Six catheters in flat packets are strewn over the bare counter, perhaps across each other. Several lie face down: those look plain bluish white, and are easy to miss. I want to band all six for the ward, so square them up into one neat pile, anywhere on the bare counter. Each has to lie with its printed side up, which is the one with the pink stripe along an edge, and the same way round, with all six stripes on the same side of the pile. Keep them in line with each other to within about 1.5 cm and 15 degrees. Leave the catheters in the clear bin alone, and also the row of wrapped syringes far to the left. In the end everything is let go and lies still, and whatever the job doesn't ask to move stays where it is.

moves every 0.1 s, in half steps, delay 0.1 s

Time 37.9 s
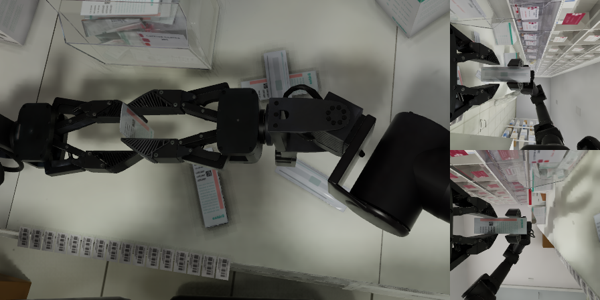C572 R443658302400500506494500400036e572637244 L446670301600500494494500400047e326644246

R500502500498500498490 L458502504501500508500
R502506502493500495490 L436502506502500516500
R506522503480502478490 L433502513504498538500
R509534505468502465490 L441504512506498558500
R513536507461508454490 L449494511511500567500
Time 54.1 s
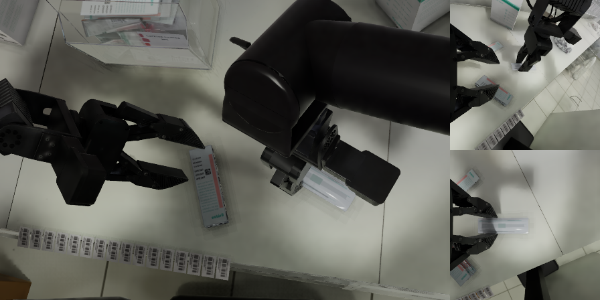C572 R496704295500600499444499417036e550603269 L460682296572570495452544424049e336641264

R489466507504494516500e527486473 L479478514448468443500
R482472502503492526500e542500462 L480476518446474443500
R476468504503490532500 L482476518442478443500
R474466505506490536500 L483484516449486451500
R472468501506490538500 L487488513456492458500
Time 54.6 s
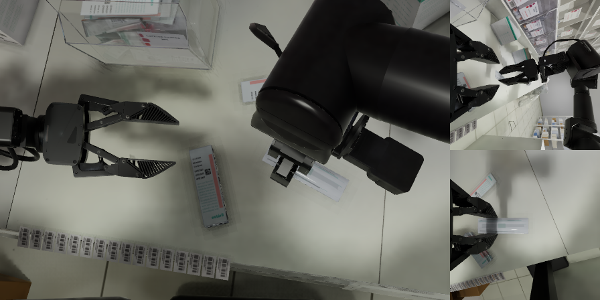C572 R492695297479598501452491413036e559603261 L456672299598519493490517402049e329648249

R472468499506490538500 L495494507469496473500e511540487
R472468501506490536500 L498500502484498485500e509528489
R474470501506490536500 L500498502493498493500
R476470500508490535500
R476470498508490535500
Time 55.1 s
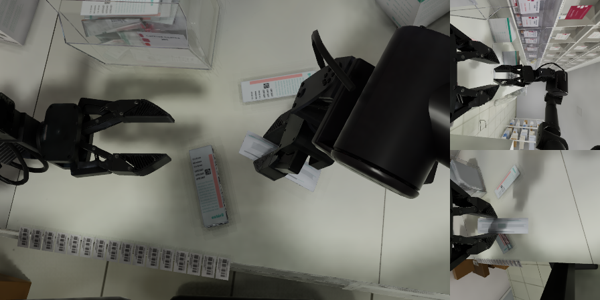C572 R484686298448585503466482408036e571610246 L455670300600500494494500400049e330654246

R476470498508492535500
R476472500510494535500
R478474500510494535500
R478474500508492535500
R478474500508494535500
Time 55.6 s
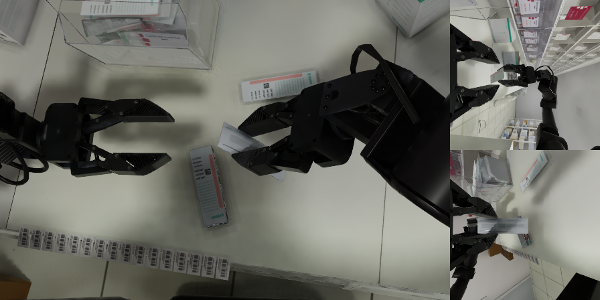C572 R476677299423563504481483403036e578618234 L455670301600500494494500400049e330654246

R480474504510496535500
R480476502510496535500
R480478502510496535500
R480478502512496535500
R480478502512498535500
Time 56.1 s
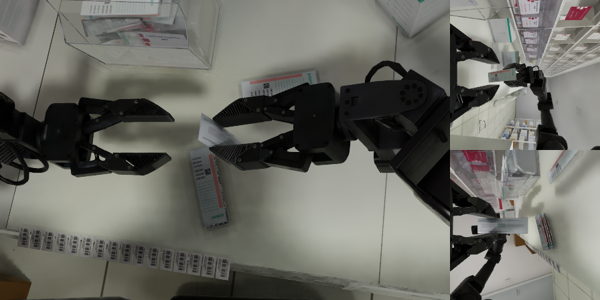C572 R470667300406534505491490401036e579623229 L455670301600500494494500400049e330654246

R478478502509498533500
R478480502509498531500
R480482502509500531500
R486492501504500522500
R492500501501500512500
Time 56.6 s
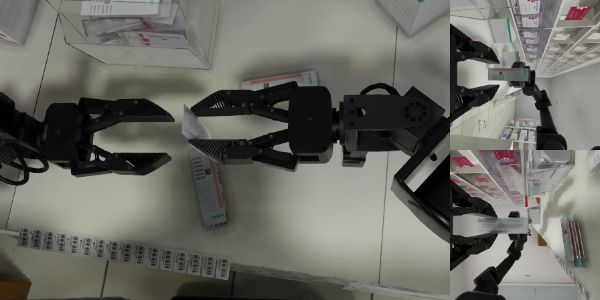C572 R464660300400504505495499400036e578628233 L455670301600500494494500400049e330654246

R496498502501502506500
hold
hold
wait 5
L506500499
L512502499
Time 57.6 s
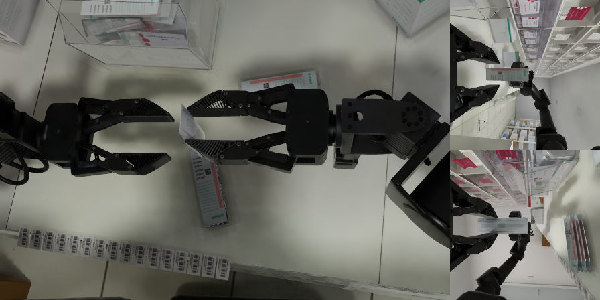C572 R463659300400500506494500400036e577629234 L455670301600500495495500400049e330655247

L530502497
L546504495
L543500492
L531498493
L518498496500502500496
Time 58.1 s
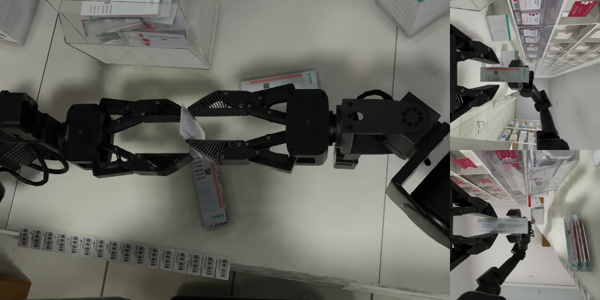C572 R463659300400500506494500400036e577629234 L463671300600500495495500400049e334658249

L510498499
L504500500500500500479
L502502500500500500480
L500502498500500500485
L500502498500500500492
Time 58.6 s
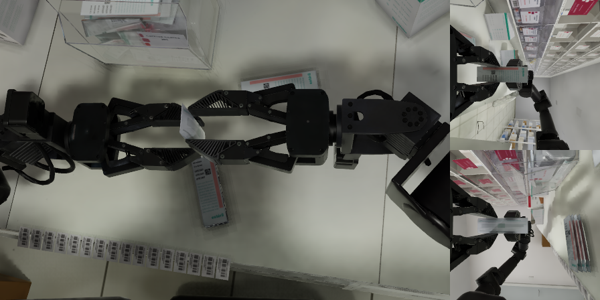C572 R463659301400500506494500400036e578629234 L465670300600500494494500400036e335659250

R500500500500498500515 L500502498500500500492
R500500500500500500515 L500502498500500500492
R508500499502500500511
R516500498
R539510506501500492500 L500502500502500504490
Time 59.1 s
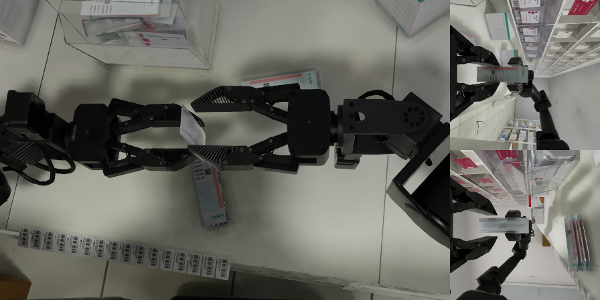C572 R464659300400500505495500400049e578629234 L465671300600499494494500400036e335659250

R559518510500500484500 L500504500507500507490
R556532533502502462500 L496512504520502522490
R543546548504502441500 L493520509534504535490
R532546559507498429500 L489520515547508548490
R522552564508494421500 L488522517554512557490
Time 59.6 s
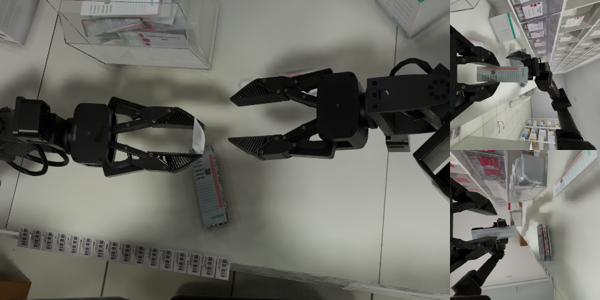C572 R476671306406534505495500400049e578624233 L465676300598521493490515402036e334655253

R517550567508492419500 L488516517556522559490e516474545
R517552567506492419500 L489516515554528559490e532484555
R517556567504492419500 L497512514548532556490
R516558565502490417500 L499516512546536556490
R516556557498490424500e359428619 L499518514542542558490
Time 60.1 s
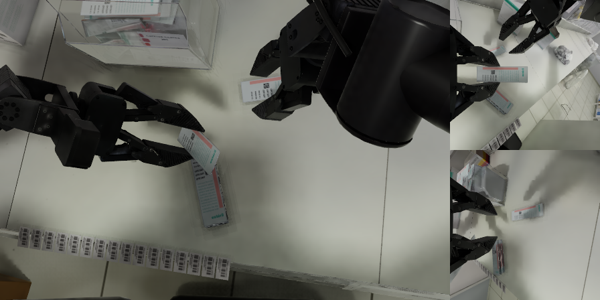C572 R483689322455589502503504400049e563610258 L460686303569572495452541423036e340647266

R515552553499492430500e347444600 L497518512536546561490
R516536541501496450500 L498518516530550559490
R507522525499496470500 L498520516524552560490e602462572
R507510513499500486500 L498518516517544553490e596464557
R503502506 L503516510511540545490
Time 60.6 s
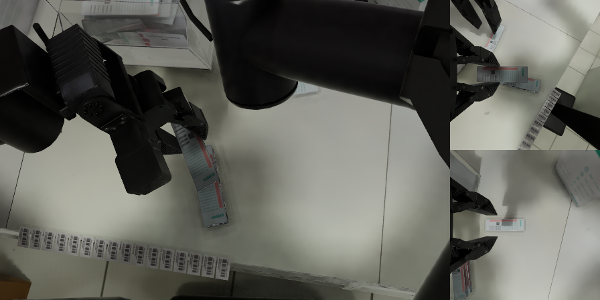C572 R486699332498600500509500400049e536601277 L456693306519598498408517464036e360638284

L501508512507526529490
L505502510503512514490
L501500506503504506490e511468507
Le505472506
L497492506
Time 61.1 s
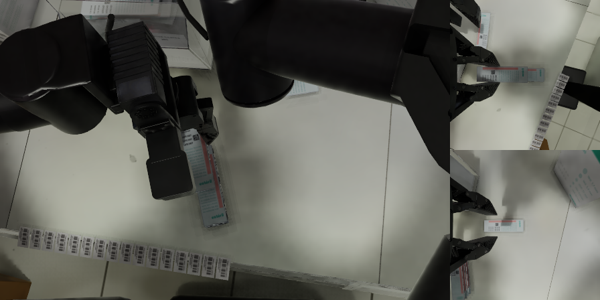C572 R486699332499600500509500400049e535601278 L457696307501600499402500480036e372632290

L500494504
hold
hold
hold
hold
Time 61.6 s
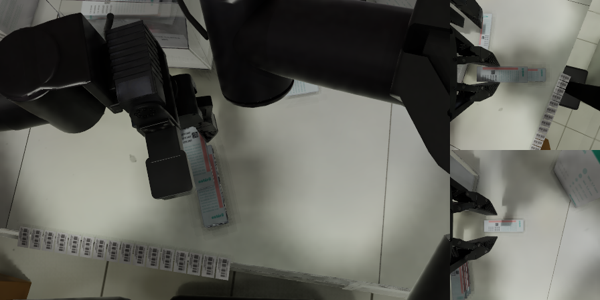C572 R486699332499600500509500400049e535601278 L456695307500600500402500480036e372631290

hold
R500510500 L501506490
R498520500 L504514480
R498550498 L510532455
R498572498 L514548434e506504501
R499568494 L510544443e508498503
R500548496 L501530470
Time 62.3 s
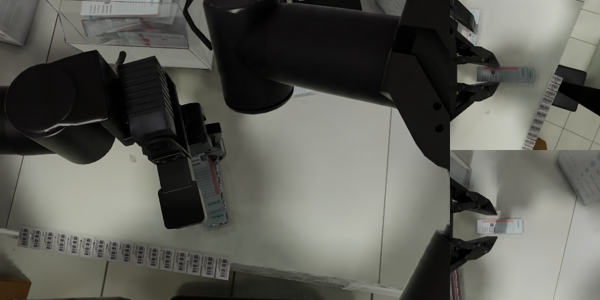C572 R486709332499600500508500400049e534606279 L459702298501600500402501479036e372632290

R500526500500498498496e490506505 L501516490
R500512500e492498503 L501510494
R500502502502500500479 L502506498500500500515
R500498504502500502480 L502504498500500500515e504486502
R500498502500500500486 L502496498498500500512e502480502
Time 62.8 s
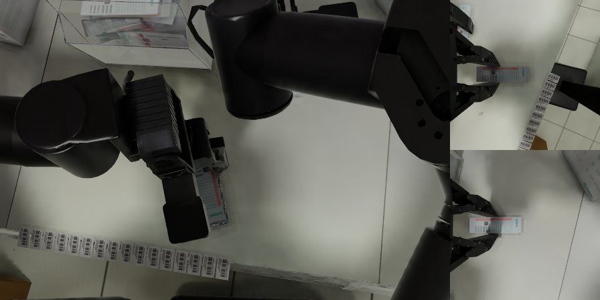C572 R486714332500600500509500400039e532608281 L459705296500600500402500480041e373632290

R500500502500500500492 L500484502500500500505
R500486500500500500492 L494464503
R500472500500500500492 L486446501
R496456498502504500490 L453448509
R492446497502508500490 L425462510
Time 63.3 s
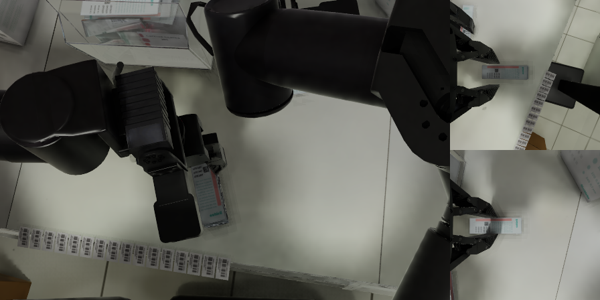C572 R486711332500600499508499400036e532607280 L456698295500600499402500480049e369627289

R481454490502520502490 L389474511
R474466482502532502490 L369478513
R465478471500538500490e471500511 L357480514
R459486468498544502490e465510514 L357482514
R459484472500546502490 L381484512
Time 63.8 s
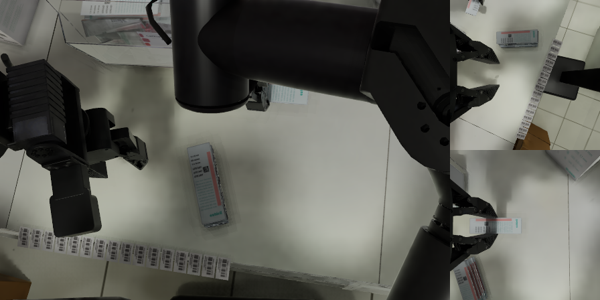C572 R481702326501600500481500402035e529604281 L427692297500600499402500481049e345624276

R461486472500546502490 L400486510
R456488466498544502490e469514511 L440490506
R456490466498546504490e470474501 L468494505
R466484477502552500490 L490498501
R472480479504556498490e481440488 L496498500
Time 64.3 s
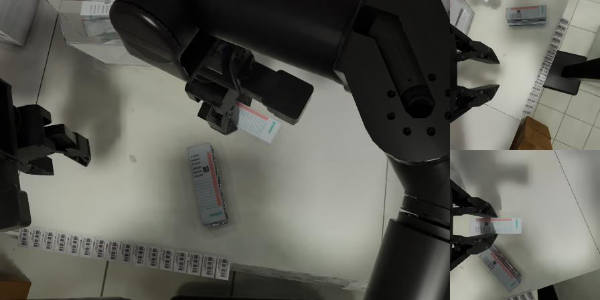C572 R471700317498600498446498416036e523607283 L410690298500600500402500480049e332623263

R474480477504558496490e488438485
R480480476501558494490
R482486476501552494490 Le500486498
R479488474502546496490 Le500484500
R477488470502542498490e519482488
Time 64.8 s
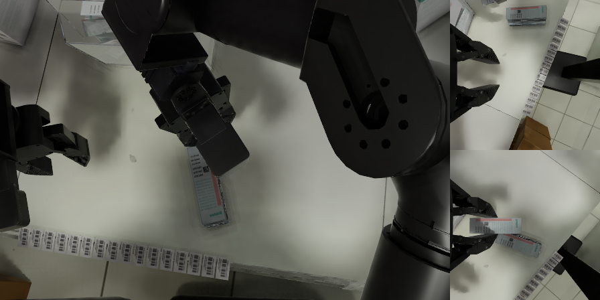C572 R462696310499600499412499452036e521595280 L409690299500600500402500479049e332622263

R477486472502540498490e523490490
R477490474500530502490
R484492483500520502490
R493494493500510500490
R498496498
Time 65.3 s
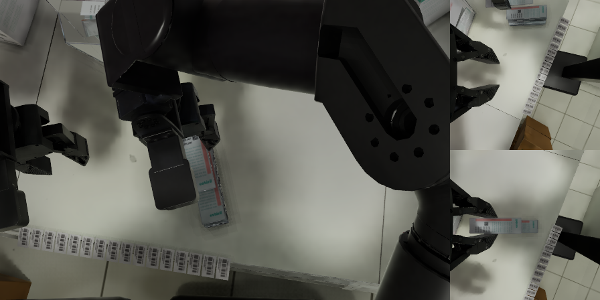C572 R457694304500600500402500479036e524592278 L409690299500600500402500480049e332621263

Re508512503 Le502486500
Re510512503 Le502488500
R496502498 L498498504
hold
hold
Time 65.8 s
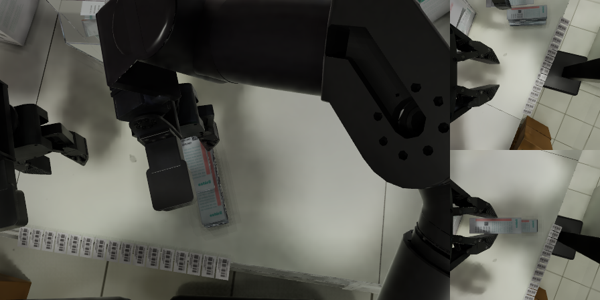C572 R457694304500600500402500479036e525593278 L409690299500600500402500479049e332620263

hold
hold
R503506490
R504512480
R508530457
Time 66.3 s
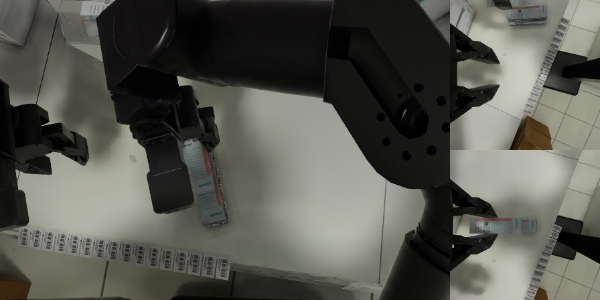C572 R457694303500600500402500479036e526593278 L409690299500600500402500479049e332620263

R512544442500502500490
R512540455e524520502
R506530475e515524505
R499518490
R499508494
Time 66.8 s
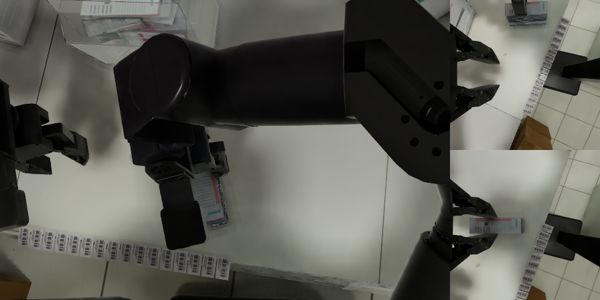C572 R459702294500600500402500480036e529596278 L409690299500600500402500479049e332620263

R500504500500500502515
R500502500500500502515
R500494500500500500512
R500486500500500500505
R506464499
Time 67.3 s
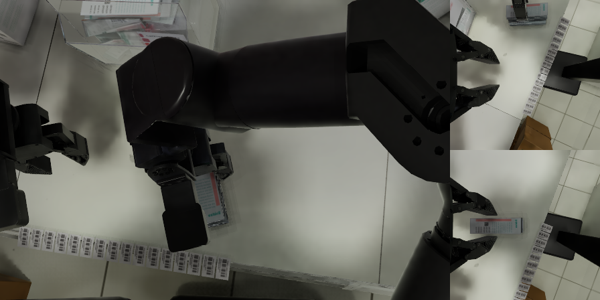C572 R459703294500600500402500480048e530596277 L409690299500600500402500479049e332620263

R514444501
R545440506
R573446507
R603452506e593498445
R621456506e602508434
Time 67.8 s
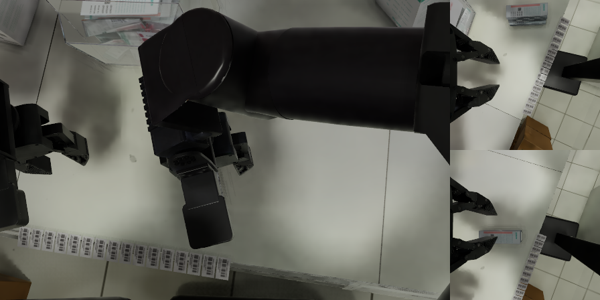C572 R471690293500600500402500479049e540591270 L409690299500600500402500479049e332620263

R607462503
R589468505
R555480505
R529488505
R510494501
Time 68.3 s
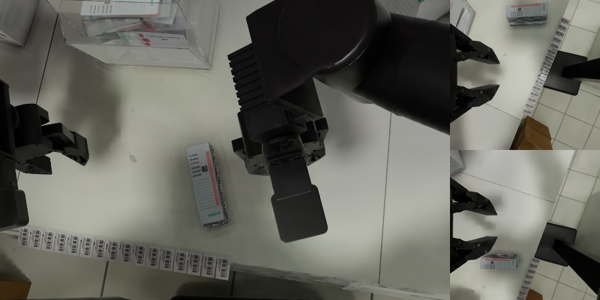C572 R492683294499600500402499480049e557593258 L409690299500600500402500479049e332620263

R504498502
hold
hold
hold
hold
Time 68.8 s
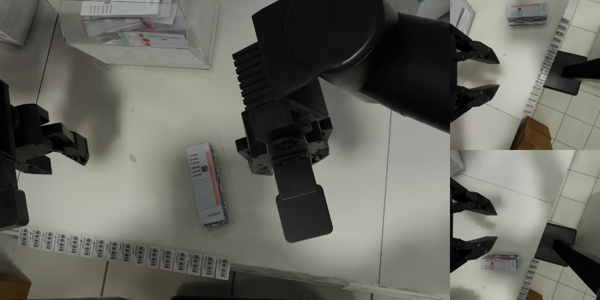C572 R493683294499600500402499480049e558593258 L409690299500600500402500479049e332620263

hold
hold
hold
hold
hold
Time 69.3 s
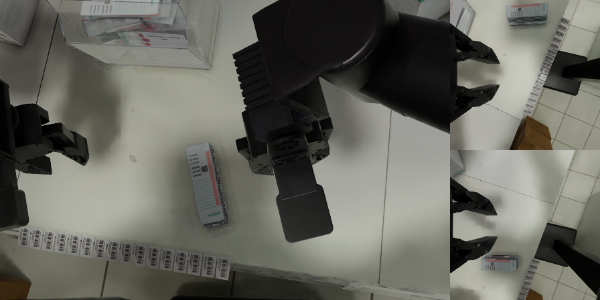C572 R493683294499600500402500480049e558593258 L409690299500600500402500479049e332620263

hold
hold
hold
hold
hold
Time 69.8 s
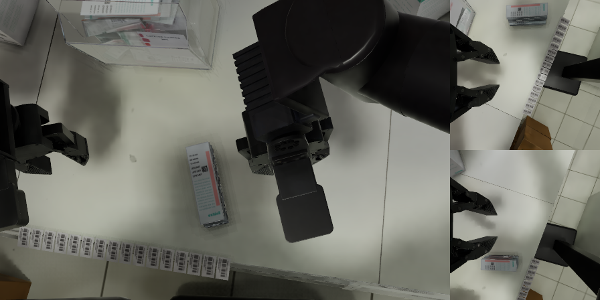C572 R493683294499600500402500480049e558593258 L409690299500600500402500479049e332620263

done
